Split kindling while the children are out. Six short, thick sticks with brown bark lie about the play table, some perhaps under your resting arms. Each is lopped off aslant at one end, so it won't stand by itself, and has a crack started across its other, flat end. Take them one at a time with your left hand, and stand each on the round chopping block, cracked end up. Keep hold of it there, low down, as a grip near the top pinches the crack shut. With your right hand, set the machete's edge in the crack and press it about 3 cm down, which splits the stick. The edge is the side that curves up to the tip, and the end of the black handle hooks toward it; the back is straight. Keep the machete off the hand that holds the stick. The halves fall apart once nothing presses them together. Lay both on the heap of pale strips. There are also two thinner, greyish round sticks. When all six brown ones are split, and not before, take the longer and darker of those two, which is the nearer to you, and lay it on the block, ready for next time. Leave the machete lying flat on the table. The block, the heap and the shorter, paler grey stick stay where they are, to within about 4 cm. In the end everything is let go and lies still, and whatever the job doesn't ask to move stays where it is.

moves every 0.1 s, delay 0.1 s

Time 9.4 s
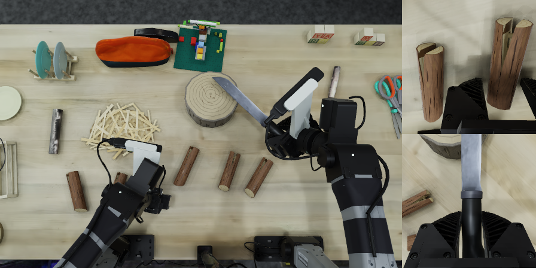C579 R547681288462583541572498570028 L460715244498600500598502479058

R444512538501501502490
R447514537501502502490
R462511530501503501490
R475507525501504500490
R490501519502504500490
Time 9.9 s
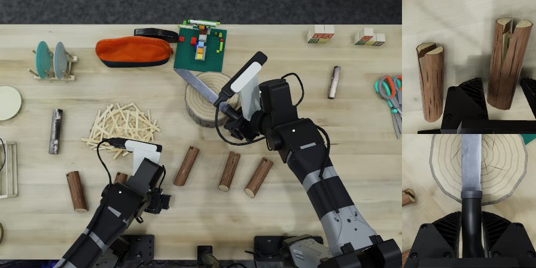C579 R520688300458582538567501574028 L460715244498600500598502479058

R497496517503504500490
R501494515503503500490
R500495514503502500490
R500495513503501500490
R500496513503501500490
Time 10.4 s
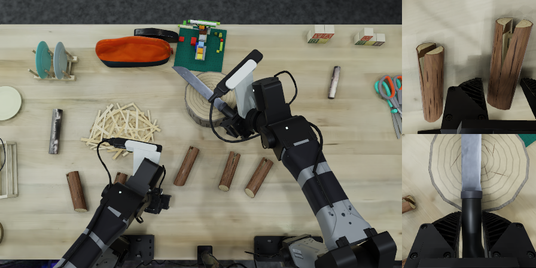C579 R519689302459583538569501572028 L460715244498600500598502479058

R501497510
R501498507
R502499503
R502500502
R501500501
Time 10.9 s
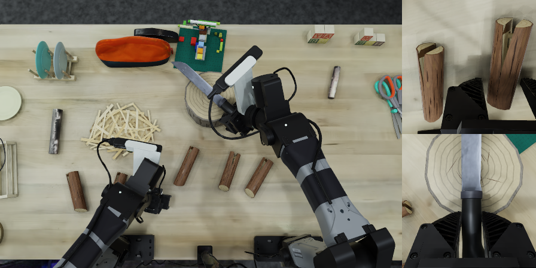C579 R518688304459582540570500572028 L460715244498600500598502479058

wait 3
R499502501
R498504502
R497508503
R496512503
R498512501
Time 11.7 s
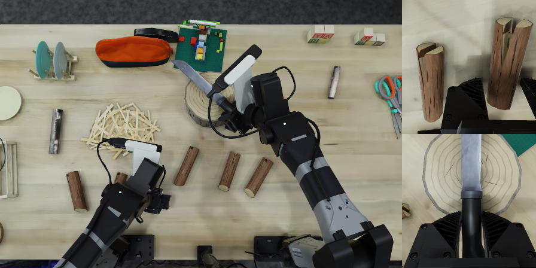C579 R518689306459581542570499572028 L460715244498600500598502479058

R499512498
R500511495
R500510494497500499490
R500511493497500499526
R500510493497500499526
